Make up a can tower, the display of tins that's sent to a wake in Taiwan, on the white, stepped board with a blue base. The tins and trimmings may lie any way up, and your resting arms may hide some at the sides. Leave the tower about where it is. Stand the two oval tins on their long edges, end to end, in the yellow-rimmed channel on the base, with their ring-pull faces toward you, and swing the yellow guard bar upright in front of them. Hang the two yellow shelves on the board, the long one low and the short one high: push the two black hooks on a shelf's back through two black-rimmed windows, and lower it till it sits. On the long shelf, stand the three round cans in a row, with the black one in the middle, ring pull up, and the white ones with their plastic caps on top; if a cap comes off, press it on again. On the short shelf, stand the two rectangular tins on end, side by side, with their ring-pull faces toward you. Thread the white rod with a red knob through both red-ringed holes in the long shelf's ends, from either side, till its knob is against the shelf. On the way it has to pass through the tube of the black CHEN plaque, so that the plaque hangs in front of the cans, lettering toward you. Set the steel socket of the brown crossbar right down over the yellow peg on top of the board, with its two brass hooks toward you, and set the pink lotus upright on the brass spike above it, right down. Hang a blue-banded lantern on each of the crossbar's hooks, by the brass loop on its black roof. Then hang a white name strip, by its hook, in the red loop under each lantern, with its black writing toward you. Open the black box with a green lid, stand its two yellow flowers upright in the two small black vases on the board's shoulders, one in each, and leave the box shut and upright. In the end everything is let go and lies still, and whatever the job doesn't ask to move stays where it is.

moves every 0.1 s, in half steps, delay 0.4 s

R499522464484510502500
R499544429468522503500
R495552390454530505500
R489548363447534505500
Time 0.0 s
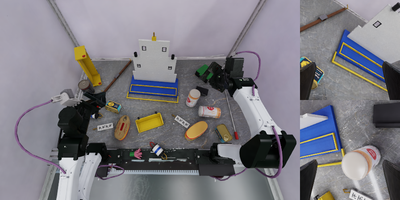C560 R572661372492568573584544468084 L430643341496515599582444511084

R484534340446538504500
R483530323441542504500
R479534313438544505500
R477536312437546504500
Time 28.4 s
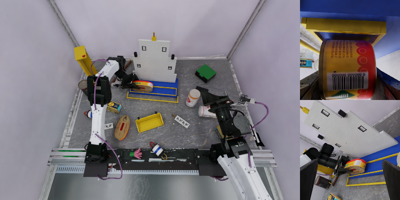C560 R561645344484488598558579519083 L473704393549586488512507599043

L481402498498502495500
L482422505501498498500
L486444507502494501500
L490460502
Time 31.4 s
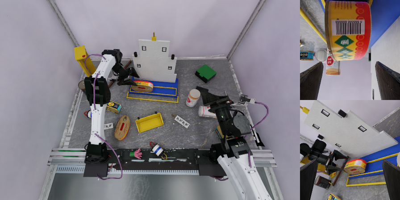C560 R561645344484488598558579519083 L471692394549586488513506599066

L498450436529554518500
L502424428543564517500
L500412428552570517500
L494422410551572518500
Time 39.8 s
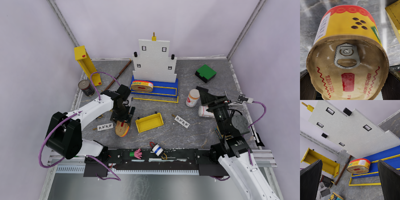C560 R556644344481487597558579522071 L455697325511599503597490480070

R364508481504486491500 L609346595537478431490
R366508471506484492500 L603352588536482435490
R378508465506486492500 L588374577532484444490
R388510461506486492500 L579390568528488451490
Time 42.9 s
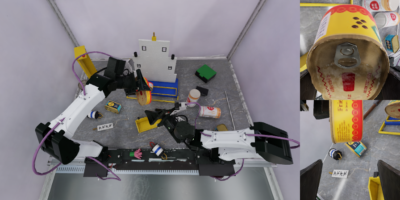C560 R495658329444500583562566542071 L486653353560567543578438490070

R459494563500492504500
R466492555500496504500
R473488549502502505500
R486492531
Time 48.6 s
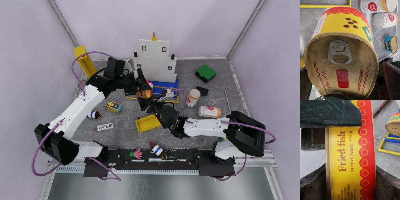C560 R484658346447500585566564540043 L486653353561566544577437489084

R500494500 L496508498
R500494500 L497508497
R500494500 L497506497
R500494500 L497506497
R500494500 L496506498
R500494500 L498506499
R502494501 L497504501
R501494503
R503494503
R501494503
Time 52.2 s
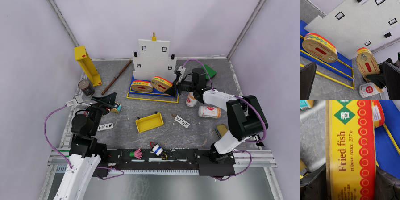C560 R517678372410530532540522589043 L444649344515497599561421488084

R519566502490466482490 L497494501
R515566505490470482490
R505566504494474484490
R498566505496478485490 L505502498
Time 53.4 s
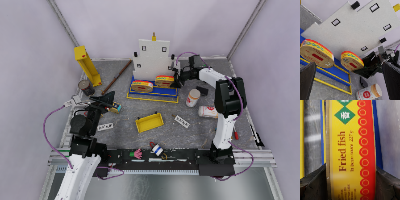C560 R525691392415550516519500598043 L443646344514492599560421485084

R495546463481494503490
R495534467483494503490
R494514475489494504490
R491494485495494506490
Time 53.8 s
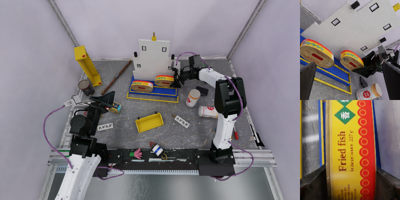C560 R525692392415550516519500598043 L443646344514492599560421485084

R491486491499496506490
R494488495
R495490496
R498492499
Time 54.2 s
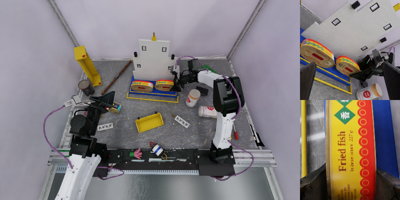C560 R525699388415552512518507598043 L443646344514493599560421486084

R500494500
R502494501
R502494501
R501494503
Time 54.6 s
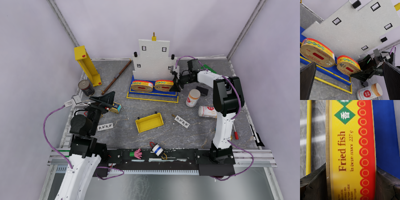C560 R524698387414550510516509598043 L443646344514493599560421486084

R501492503
R500492504
R500492504
R500492504
R496500505502500501490
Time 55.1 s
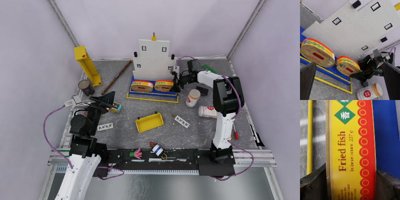C560 R524698387414550509516509598043 L443646344514493599560421486084

R490506507503500503490
R490516507
R493526506
R495524502
R497522503
R497520501
R497520501
R498520499
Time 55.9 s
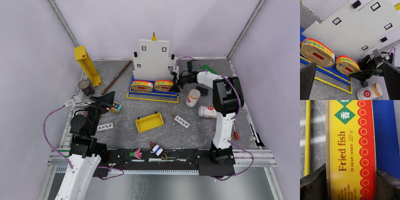C560 R523699388413549511516507598043 L443646344514493599560421486084

R498520499
R499520497
R499522497
R499520497
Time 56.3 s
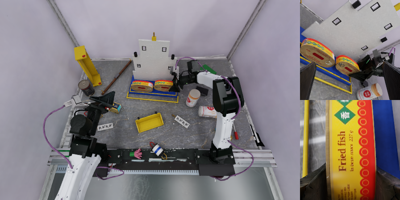C560 R523699388413549511516506599043 L443646344514493599560421486084

R499514497
R501504498
hold
hold
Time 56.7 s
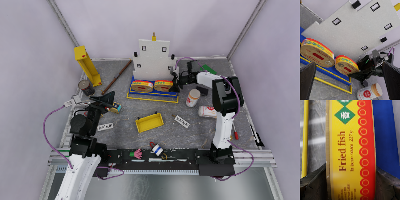C560 R523700388413548511516507599043 L443646344514493599560421486084

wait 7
R499504502
R497512503503498499490
R497520501
R497528501
R501534498499500497490
R504538495495500496490
R505530498495500496490
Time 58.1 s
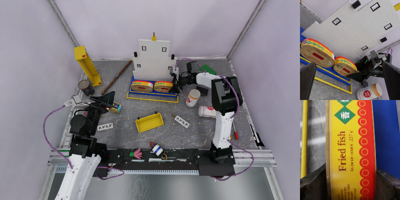C560 R523702388413548510516508598043 L443646344514493599560421486084

R504524500
R504524500
R504524500495502496490
R504524500
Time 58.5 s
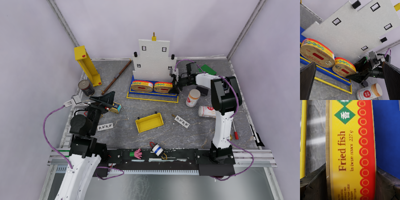C560 R523703387413548510516508598043 L443646344514493599560421486084

R504524500495502496490
R505524498496502494490
R505524498496502494490
R508522497494502493490
R508522497494504493490
R508522497494504493490
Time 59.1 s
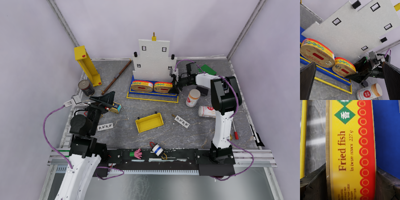C560 R522703388412547509515508599043 L443646344514493599560421486084

R508522497494504493490
R508522497494504493490
R508522497494504493490
R508522497494504493490
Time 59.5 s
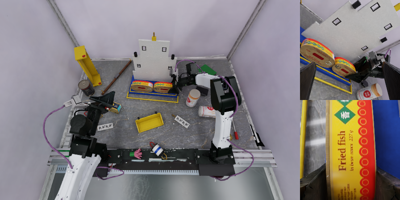C560 R522703388412547509514507599043 L443646344514493599560421486084

R503504499499502497490
R496486500503500503490
R498506499501500503490
R498526499
R498532495497500501490
R502538490494500499490
R509530491493504492490
R517522492491508485490
R517522492491508485490
R515520491491508487490
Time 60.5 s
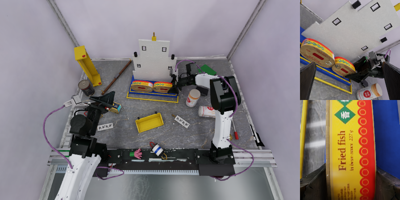C560 R521703388411544508512506599043 L443646344514493599560421486084

R514520493493508486490
R514520493493508486490
R514520493493508486490
R514520493493508486490
R515520491493508486490
R515520491491508485490
R515520491491508487490
R515520491491508487490
R514520493493508486490
R514520493493508486490
R514520493493508486490
R513508491492506488490
R510498487494504489490
R512492488494504489490
R513486491496506489490
R513486491495506491490
R513486491495506491490
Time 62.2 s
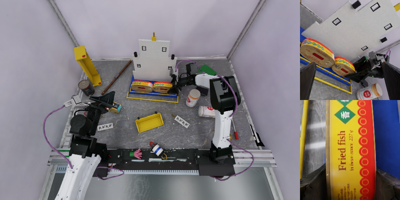C560 R521703388410544508512506599043 L443646344514493599560421486084

R513486491494506493490
R514486489494506495490
R514486489494504495490
R514486489494504495490
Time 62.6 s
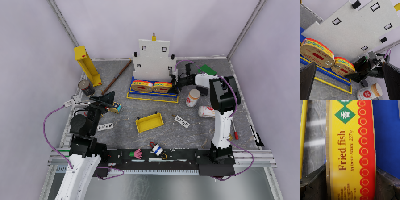C560 R521704388411546509512505599043 L443646344514493599560421486084

R511488490495504496490
R508488493
R502488496
R498486499
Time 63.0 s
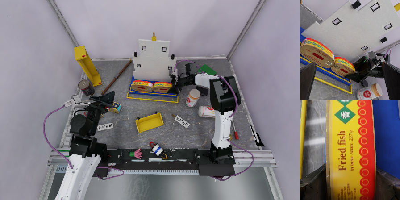C560 R521704388412547509513505599043 L443646344514493599560421486084

R495486502504498506490
R497486503504498506490
R495486502504498506490
R495486502
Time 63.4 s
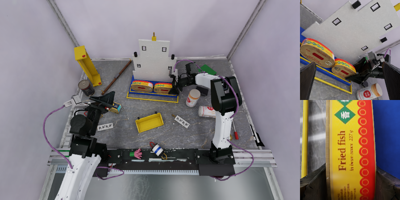C560 R523704386415551509515508598043 L443646344514493599560421486084

R496488500
R496488500
R496488500
R496488500
R502502496500500500524
R506514492497500497524
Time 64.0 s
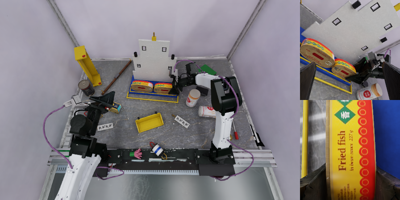C560 R523704386415551509515508598043 L443646344514493599560421486084

R518488490496498498523
R527462503503498499500
R537440510506498501500
R539422511508498501500
R528426517513496501500
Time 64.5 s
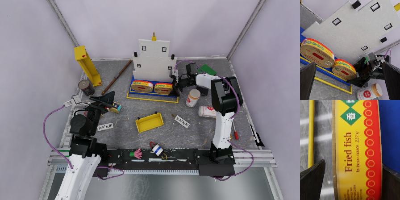C560 R523704384414550507515512598064 L443646344514493599560421486084

R514438522515496500500
R503462523514496498500
R501480522512496497500
R501488522512498497500
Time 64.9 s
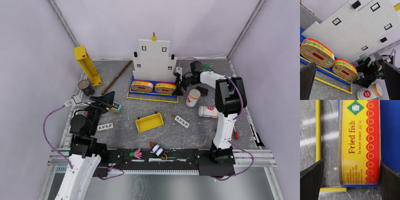C560 R529698383414551507517515597066 L443646344514493599560421486084

R501490522514498498500
R500490524514498498500
R501490522514498498500
R501490522514498498500
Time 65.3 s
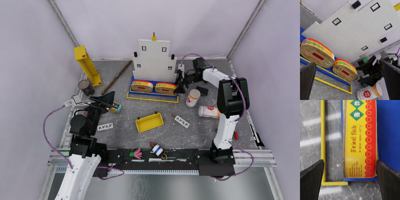C560 R530693383414550507516514598066 L443646344514493599560421486084

R500494520510498498500
R501500513507500499500
R500504509
R503510503
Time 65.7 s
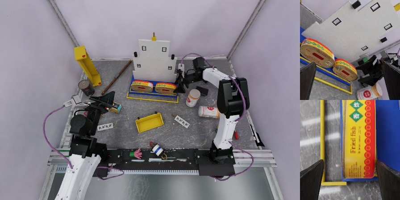C560 R530692384414550508516512598066 L443646344514493599560421486084

R502510501
R502512501
R503512499
R503512499
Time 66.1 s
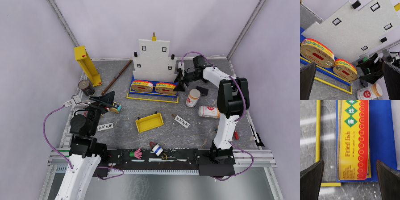C560 R530690386413549509515508599066 L443646344514493599560421486084

R503512497
R502512495
R502512495
R502510495
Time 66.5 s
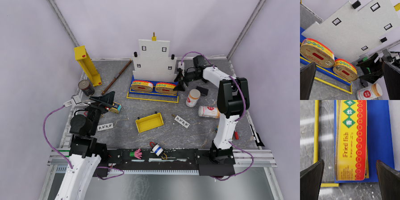C560 R530690387413549510515507599066 L443646344514493599560421486084

R502506496
R501504498
R501504498
R501504498
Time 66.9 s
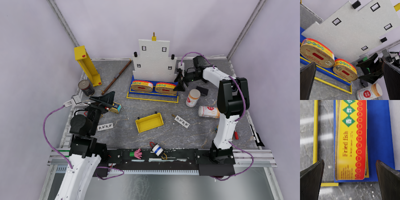C560 R530690386414549510515507599066 L443646344514493599560421486084

R501504498
R501504498
R501504498
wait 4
R497508503502508486518
R493512506508518473518
R487494501515524463513
R474462499525524459500
R461416500538522455500
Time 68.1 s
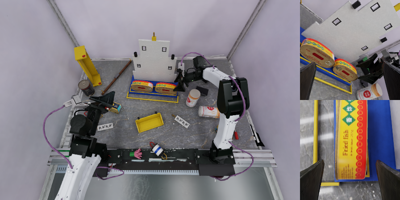C560 R530691386414550510516508598068 L443646344514493599560421486084

R459394503546522455500
R458392496545524454500
R459402488540524454500
R459418484538526455500
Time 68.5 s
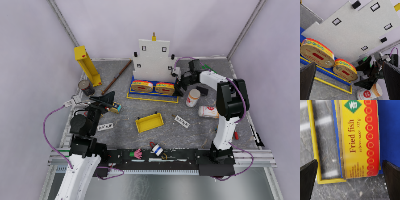C560 R529697383426565515525506597083 L443646344514493599560421486084

R457422483538526455500
R455428488541526457500
R450426493544524461500
R450432495548524462500
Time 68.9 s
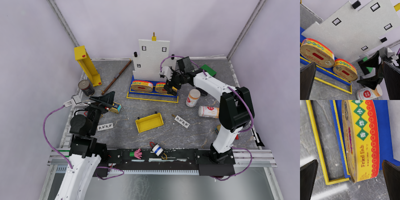C560 R521685379443576531529483594083 L443646344514493599560421486084

R450440495549526465500
R446458498551526466500
R444478499551528466500
R445496501553528465500
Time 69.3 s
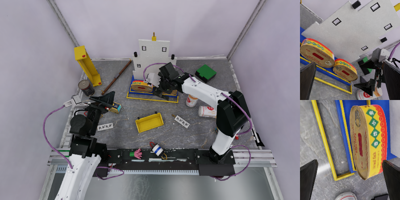C560 R512682373463582544527464589083 L443646344514493599560421486084

R443502505558528469500
R449510512557526471500
R455516517555524474500
R467514525549520478500
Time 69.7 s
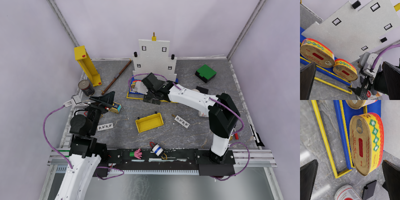C560 R502683368482579559522444580083 L443646344514493599560421486084

R474512528545516483500
R480502535535512490500
R480494544530506496500
R480492539520502500500
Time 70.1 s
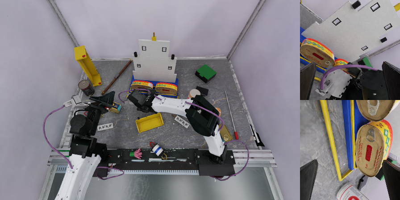C560 R496694366502569572511428569083 L443646344514493599560421486084

R483494534513500501500
R484488526509500504500
R486488522509502504500
R487488518506502505500
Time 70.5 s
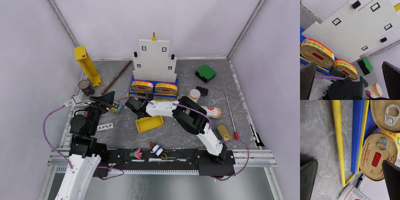C560 R496703368511562578505422562083 L443646344514493599560421486084

R486488516506500505500
R489488515506500505500
R487488514506500505500
R488488512506500505500
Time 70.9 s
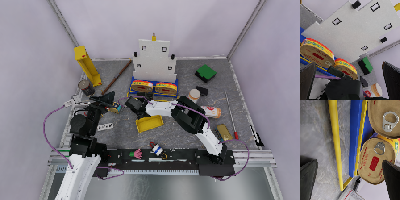C560 R495703370511560579504420560083 L443646344514493599560421486084

R490488508505500502500
R493490506
R497490503
R497490501
